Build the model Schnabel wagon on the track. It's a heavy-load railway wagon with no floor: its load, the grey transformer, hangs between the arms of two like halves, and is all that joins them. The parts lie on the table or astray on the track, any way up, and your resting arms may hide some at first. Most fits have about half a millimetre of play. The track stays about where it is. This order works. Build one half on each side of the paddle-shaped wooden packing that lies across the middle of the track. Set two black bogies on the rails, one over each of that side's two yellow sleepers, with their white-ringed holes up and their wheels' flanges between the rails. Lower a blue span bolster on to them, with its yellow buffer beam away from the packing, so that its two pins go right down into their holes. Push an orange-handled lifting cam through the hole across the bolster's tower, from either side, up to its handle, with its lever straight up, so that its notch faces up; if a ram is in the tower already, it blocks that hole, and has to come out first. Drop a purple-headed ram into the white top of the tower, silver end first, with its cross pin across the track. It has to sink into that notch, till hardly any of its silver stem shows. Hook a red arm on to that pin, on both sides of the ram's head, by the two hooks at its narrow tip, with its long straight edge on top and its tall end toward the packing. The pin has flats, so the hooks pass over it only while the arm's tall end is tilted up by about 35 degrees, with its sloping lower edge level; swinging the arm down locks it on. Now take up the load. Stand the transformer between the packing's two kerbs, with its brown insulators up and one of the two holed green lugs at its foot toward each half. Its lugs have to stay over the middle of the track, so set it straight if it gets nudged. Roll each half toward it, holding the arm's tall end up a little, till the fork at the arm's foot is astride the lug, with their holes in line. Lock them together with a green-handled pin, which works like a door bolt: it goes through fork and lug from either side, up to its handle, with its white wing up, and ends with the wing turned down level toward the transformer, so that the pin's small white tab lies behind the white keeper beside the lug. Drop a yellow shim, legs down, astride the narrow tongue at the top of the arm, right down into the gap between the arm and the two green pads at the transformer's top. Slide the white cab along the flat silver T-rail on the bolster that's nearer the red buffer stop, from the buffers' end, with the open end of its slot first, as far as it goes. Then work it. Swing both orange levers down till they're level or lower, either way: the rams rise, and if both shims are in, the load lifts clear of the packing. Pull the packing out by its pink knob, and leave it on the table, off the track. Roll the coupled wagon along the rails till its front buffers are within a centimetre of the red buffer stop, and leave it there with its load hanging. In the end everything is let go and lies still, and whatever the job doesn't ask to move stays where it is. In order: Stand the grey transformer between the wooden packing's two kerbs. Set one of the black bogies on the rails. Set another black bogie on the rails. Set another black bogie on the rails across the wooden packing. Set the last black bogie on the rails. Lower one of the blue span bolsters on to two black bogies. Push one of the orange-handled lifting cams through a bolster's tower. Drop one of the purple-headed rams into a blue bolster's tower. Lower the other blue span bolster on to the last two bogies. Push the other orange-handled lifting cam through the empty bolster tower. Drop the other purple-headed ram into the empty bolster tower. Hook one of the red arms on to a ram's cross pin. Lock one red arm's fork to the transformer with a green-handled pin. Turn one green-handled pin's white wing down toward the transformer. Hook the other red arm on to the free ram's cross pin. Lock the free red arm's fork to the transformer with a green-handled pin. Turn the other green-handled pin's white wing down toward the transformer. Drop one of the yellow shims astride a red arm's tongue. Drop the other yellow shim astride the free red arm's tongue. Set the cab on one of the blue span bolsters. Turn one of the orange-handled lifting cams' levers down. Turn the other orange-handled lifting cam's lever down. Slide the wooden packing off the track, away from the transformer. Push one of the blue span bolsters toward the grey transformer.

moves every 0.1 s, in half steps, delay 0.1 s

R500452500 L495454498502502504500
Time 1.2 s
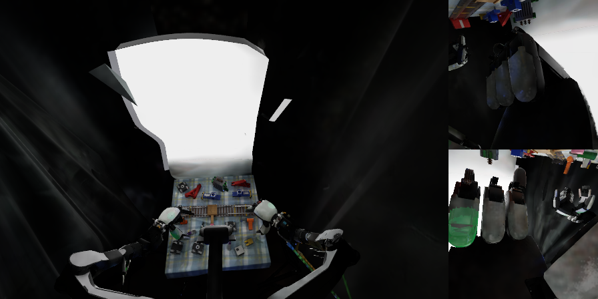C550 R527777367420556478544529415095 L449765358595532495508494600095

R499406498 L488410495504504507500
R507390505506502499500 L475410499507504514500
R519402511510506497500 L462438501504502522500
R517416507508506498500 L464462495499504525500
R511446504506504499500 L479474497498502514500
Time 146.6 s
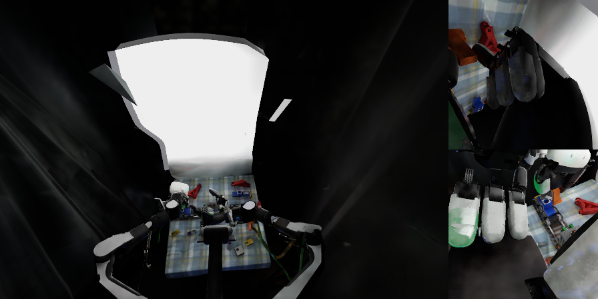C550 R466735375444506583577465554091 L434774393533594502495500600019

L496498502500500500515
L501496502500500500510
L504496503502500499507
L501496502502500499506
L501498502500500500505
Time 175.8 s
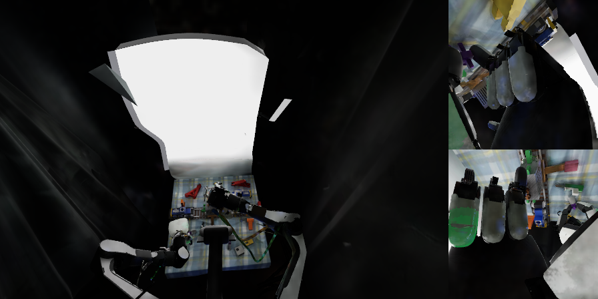C550 R494753372503589454535456417090 L445792357556578529462493592011

L498500501500500500493
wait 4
L502470499
L504440496
L504446500
L501442511503510501493
L496434513499518507493
L496434520503514505493
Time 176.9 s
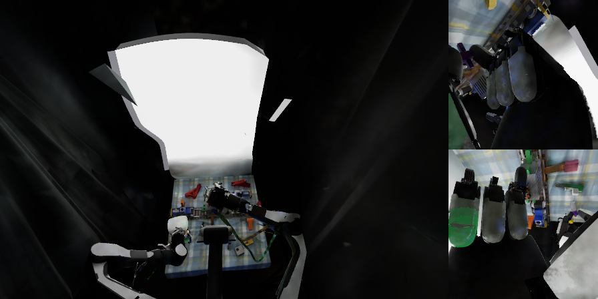C550 R494753372503589454535456417090 L445781357554581522469494595011

L494446523500516509493
L490460521495524516493
L496462524496530515493
L495466525499532516493
L493474521497532517493
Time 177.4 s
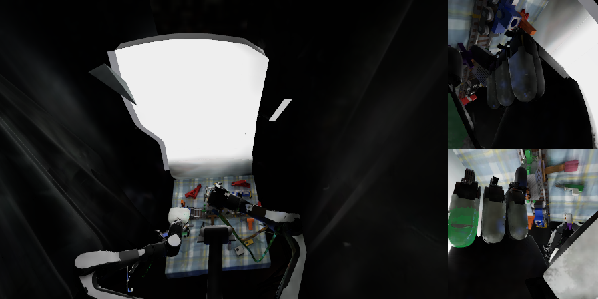C550 R494753372503589454535456417090 L443772361544589508493494600011

L496476518496532515493
L498478519500532513493
L498480519503532514493
L497484517504532516493
L496484515503534514493
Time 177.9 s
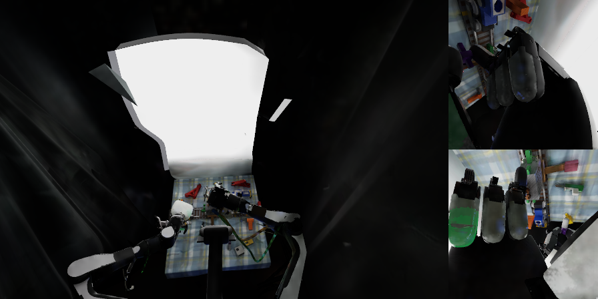C550 R494753372503589454535456417090 L442768365529596496523497597011

L496486515503534514493
L497486517504532513493
L496488515507532514493
L497492513509534513493
L496492513509534513493
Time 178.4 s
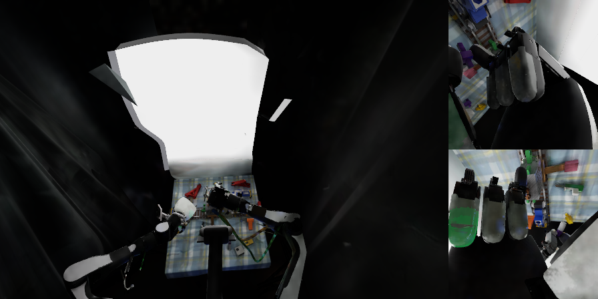C550 R494753372503589454535456417090 L441765368513599495552498585011

L493494513510534515493
R474502515500498504500 L495494512510528511493
R447506529497494508500 L496496509508522507493
R429506537499492512500 L495496507508520507493
R440506523498494510500 L496496504505514506493
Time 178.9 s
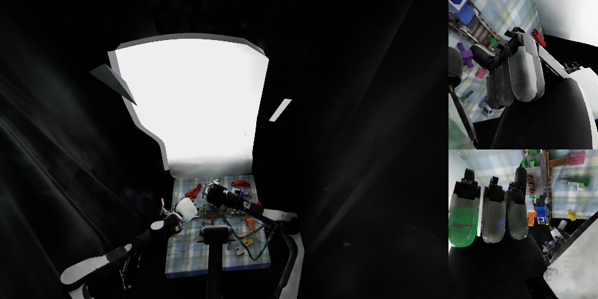C550 R487753377500589454539457418090 L440764370502600501571498570011

R441510525499492512500 L496496506507514505493
R437514531497492517500 L497496508508516507493
R429516537497490521500 L496496509511520508493
R452510524498494514500 L494498505507514505493
R453520521498494514500 L494498505507514505493
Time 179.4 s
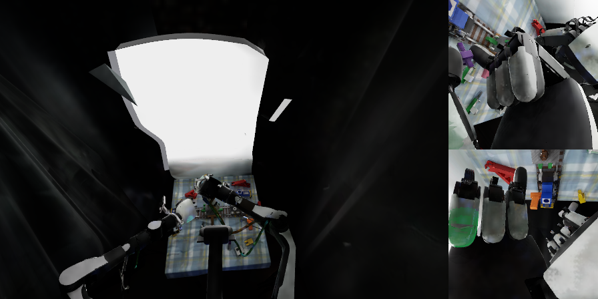C550 R474755384491587452549462422090 L440764372497600508581498559011

R447530529497492517500 L494498510510516506493
R436538534496490522500 L496498509513520507493
R457526521496494515500 L496500504508512503493
R465538515499498512500 L496500504508510503493
R468556516500498509500 L495498507512516505493
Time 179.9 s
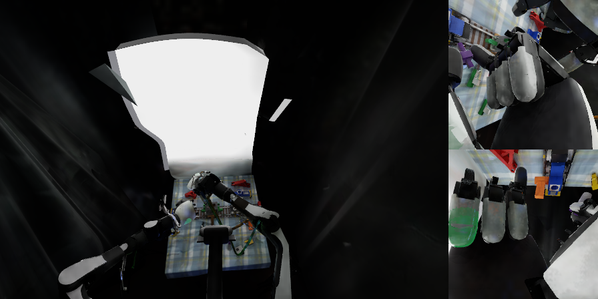C550 R464760390484585450559468426090 L439763374492598519588498547011

R463572516498496510500 L496498509513520507493
R475550508496498506500 L496500506506512504493
R485522501 L496500511512516505493
R493504499 L498498514520524508493
R496500500 L496502515524526508493
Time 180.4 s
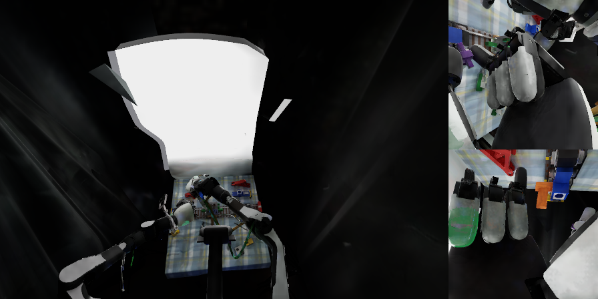C550 R460770392481584449561469427090 L438762377490594532595499532011

L493502517526526507493
L493504517525526505493
L492504520525524505493
L489506528528522506493
L488506530527518505493
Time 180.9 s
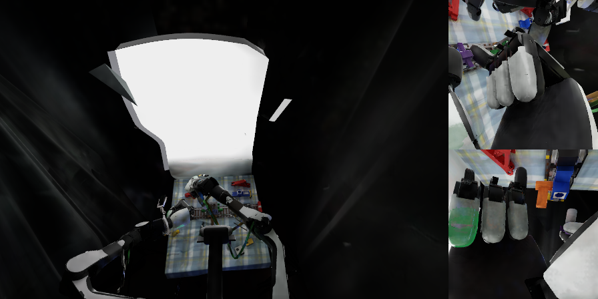C550 R460770392481584449562470427090 L436761382494582557600500510011

L492508524519510502493
L499516512506504499493
L504520503
L504520500
L503518501
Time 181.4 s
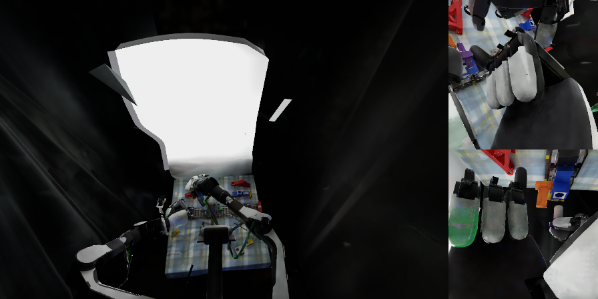C550 R460770392481584449562470427090 L435764385496577564600501505011

L503518501
L503518501
L503516501
L503510501
L503504501
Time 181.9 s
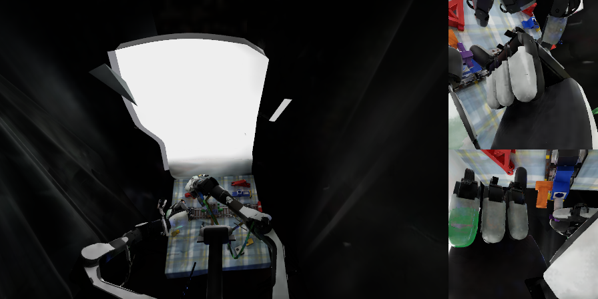C550 R460770392481584449562470427090 L435768385496577563600501505011

hold
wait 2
L503500501496502509493
L504502500488504517493
L502494504493502513493
L498488505
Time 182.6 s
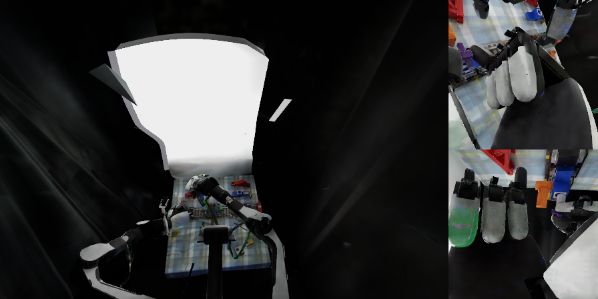C550 R460770392481584449562470427090 L436769385492581559600508503011

L497494504
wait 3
L498500501
L496504504499500503493
L497504504
hold
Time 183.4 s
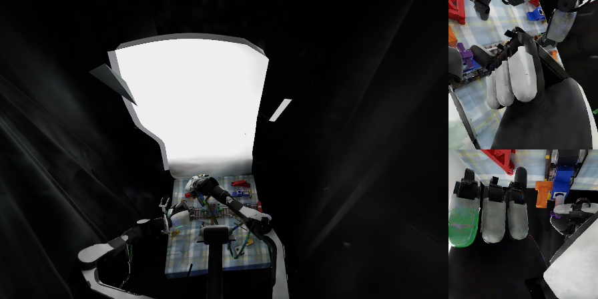C550 R460770392481584449562470427090 L435769385491580559600509503011

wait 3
L500504500
L501510497
L501514497
L501516497
L501514497
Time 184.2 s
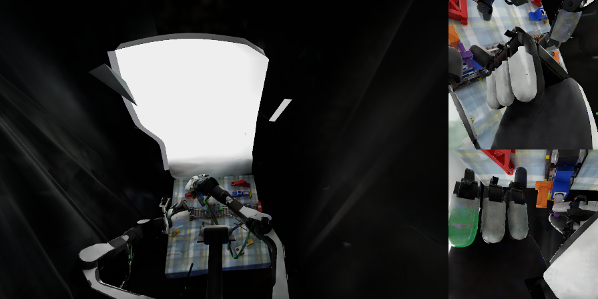C550 R460770392481584449562470427090 L435770386491580559600509503011

L499514498
L497510499
L499506498
L499504498
hold
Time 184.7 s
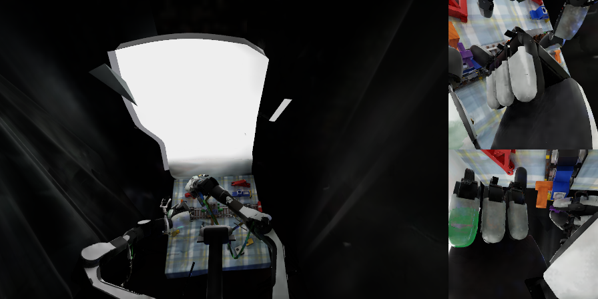C550 R460770392481584449562470427090 L435771386491580559600509503011

hold
hold
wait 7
L500506500
L500512500
L500512500
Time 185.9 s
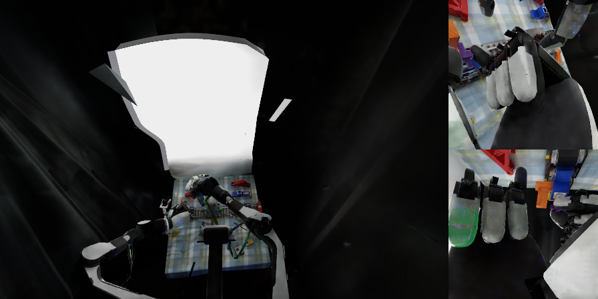C550 R460770392481584449562470427090 L435773385491580559600509503010

L500512500
L500514500
L500512500
L500508500
L500506500
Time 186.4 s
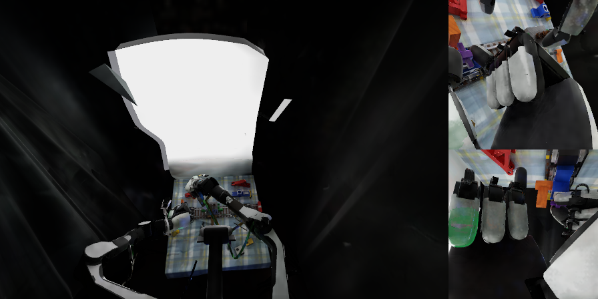C550 R460770392481584449562470427090 L436774385492580560600509503010

L497504499
L497504499
L497504499
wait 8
L500500500500500500521
L500502500500500500521
L500500500500500500514
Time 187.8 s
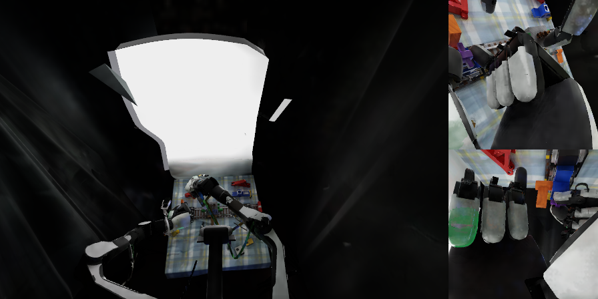C550 R460770392481584449562470427090 L435776385490580559599510504016

L504494503502502499510
L504492503504502498507
L501494502502500499506
L501496502501500497505
L501498502502500499505
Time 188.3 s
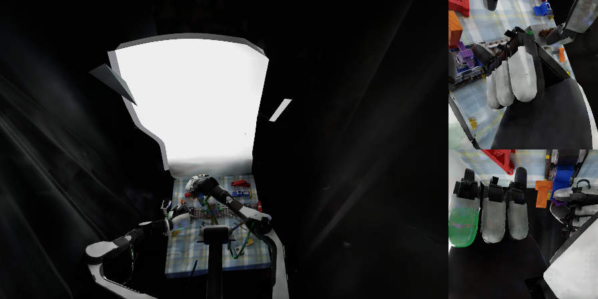C550 R460770392481584449562470427090 L435775385491580559600510503021

L500498500500500500505
L500500500500500500505
hold
R524482508503506501496 L500492500
R547466514505512502500 L500482500
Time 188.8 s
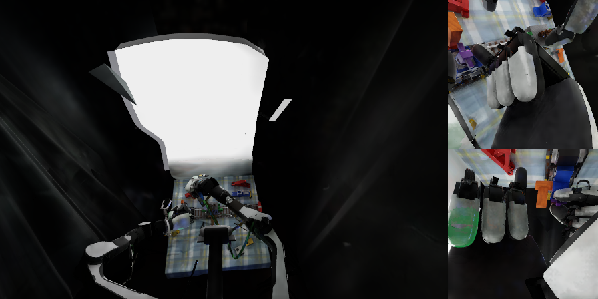C550 R460770392480584449561470427090 L435775385491580559600509503022

R566454521508514503500 L502474499
R555466522507510501500 L500480500
R564480522507514501494 L500474500
R570486519508520503494 L498466501
R574486519509520504500 L498458501
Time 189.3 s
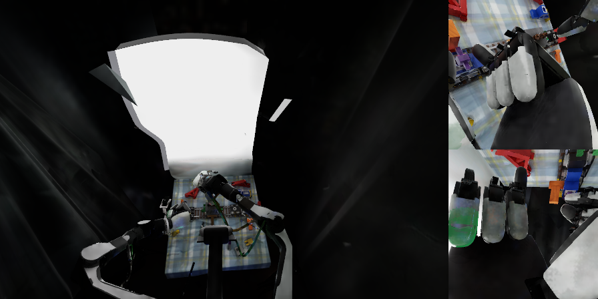C550 R471763395472586456552476418086 L436770385491581559600509503022

R586494524511522504492 L496470502
R590500524511524504493 L496486502
R589504521510524502495 L498496501
R589510518510524502492
R590512520510524502493
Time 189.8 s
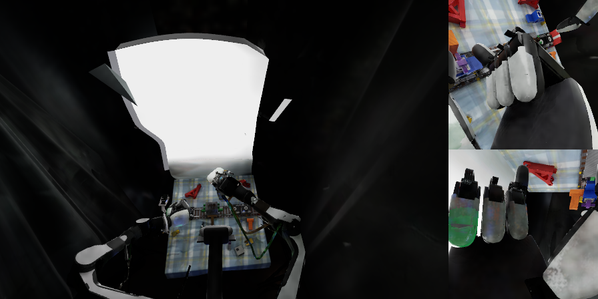C550 R488762400461587470536485408078 L435766385491580559600509503022

R586512520510522502495
R586516520510522502492
R585520518511522504493
R584524516510522502495
R582530517509520500500
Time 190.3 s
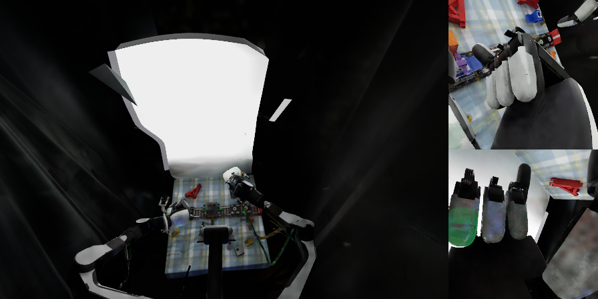C550 R506766405453587486518494402068 L435766385491580560600509503022

R578536517509518500500
R570538514506516499500
R554528509504512498500
R535528507504508498500
R525530505
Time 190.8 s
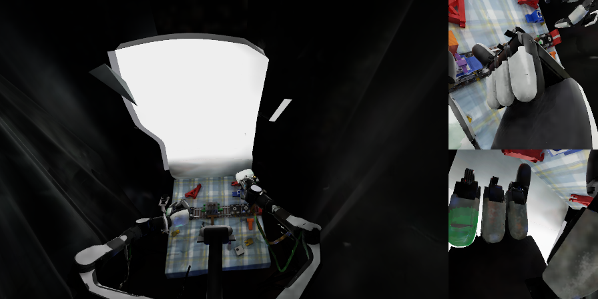C550 R518773408450586496506499400068 L435766385491580560600509503022

R521532503502502499500
R517526503
R514520502
R513518503499502498500
R510516502
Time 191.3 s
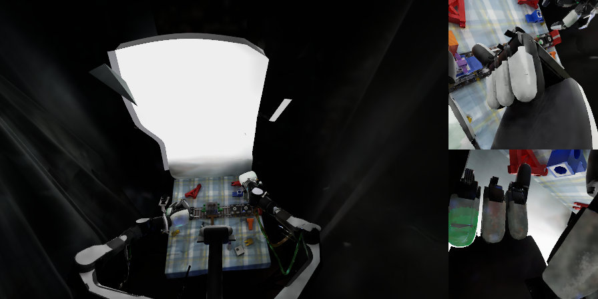C550 R522779409450587498504500400068 L435766385491580560600509503022

R510516502502502499500
R507516501
R506516499
R504508500
R502504499
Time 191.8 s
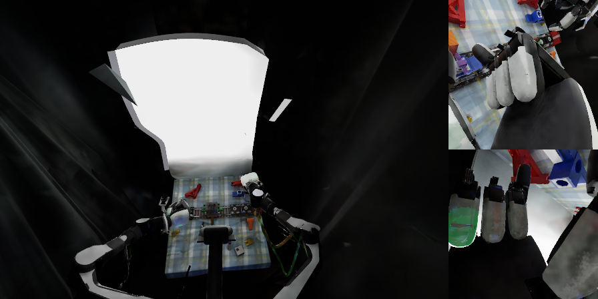C550 R524781409450587499503501400068 L435766385491580560600509503022

hold
hold
R474478506500502500488
R446454513500504500488
R438474515500502504489
R448510508500500504494
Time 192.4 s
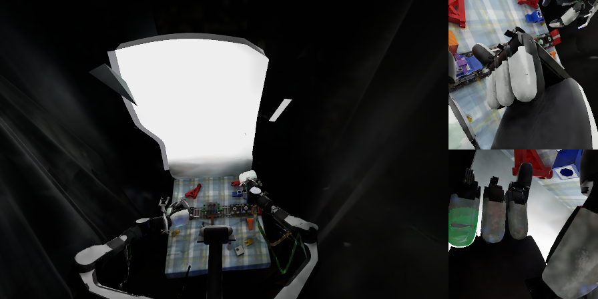C550 R518776411450587500502501400057 L435766385491580560600509503022

R471532501
R483530502
R487520502
R491518500
R496518500
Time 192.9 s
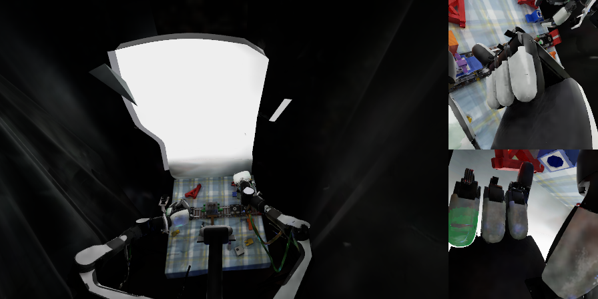C550 R513782412450587500502501400055 L435766385491580560600509503022

R500518500
R500518500
R500518500
R499512498
R499506498
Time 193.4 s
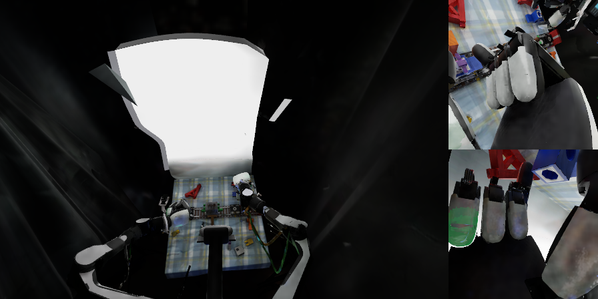C550 R513786412450587500502500400055 L435766385491580560600509503022

hold
hold
hold
R500502500500500500460
R500500500500500500460
R500500500500500500471
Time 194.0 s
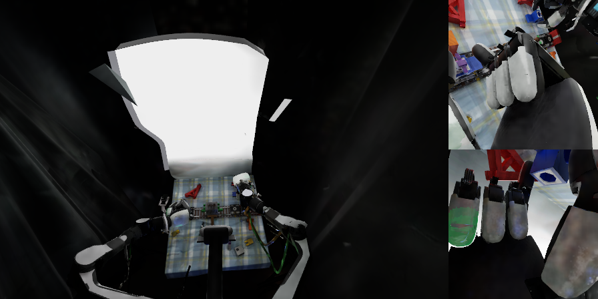C550 R513786412450587500502500400029 L435766385491580560600509503022

R500500500500500500487
R500500500500500500487
R500500500500500500487
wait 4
R503474501 L513480494492492488500
R503450501 L526460489486484476500
R502442477 L532456488484482472510
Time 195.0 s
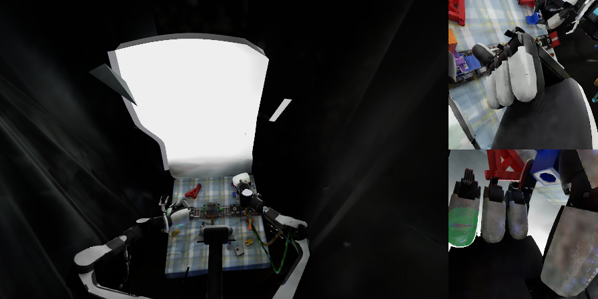C550 R512783411451587498503499400029 L437763384494584554600502508022

R507442456 L529468490480482474510
R511464459 L515482495487488484508
R510472453503498501490 L513484496490490485511
R509472442 L514488493485488483510
R508474440 L517488494485490483508
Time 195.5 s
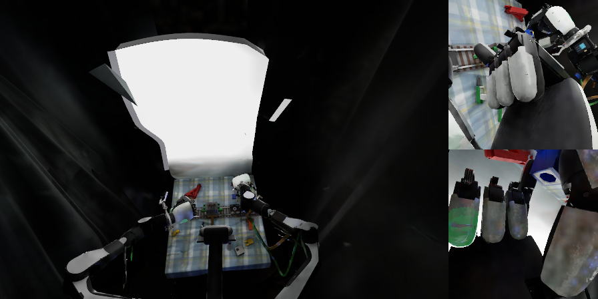C550 R512775400450587498504500400029 L442759382503591541597487521030

R507474438500498500490 L520488495482488482510
R507474434 L519488493478484478509
R508482453 L514490497487490484508
R505512479 L518492496486490485509
R504538498500500500490 L522494491479488479508
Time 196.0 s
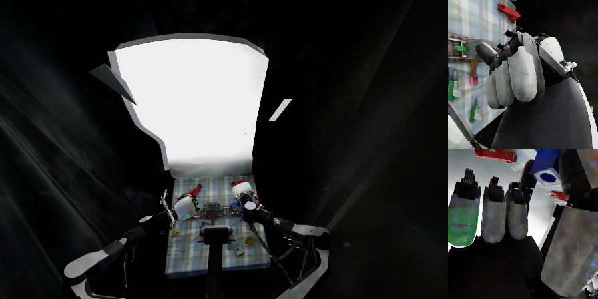C550 R512771388449586498505501400029 L445757381514595527591477534036

R506534499 L527488491476486474510
R502514499 L525490492474484475509
L524492495474484475510
R496498502 L526492494474486475509
L522494496474486475510
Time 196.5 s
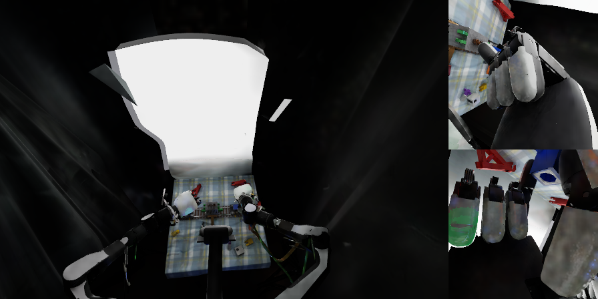C550 R513776388450587497505499400029 L451755379533594508579468552043

L517494498473484478509
L519494497472484476510
L519494497473484478508
L521496496473486478509
L521496496473486478508
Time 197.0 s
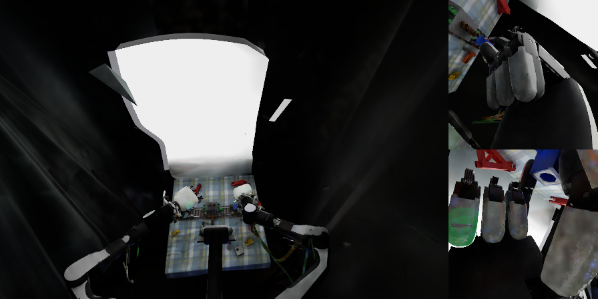C550 R513776388450587497505500400029 L456754377552585491564468570050

L521496496472484476509
L520498495471484477508
L521500494471486479509
L521500496471486479508
L521498496471486479509
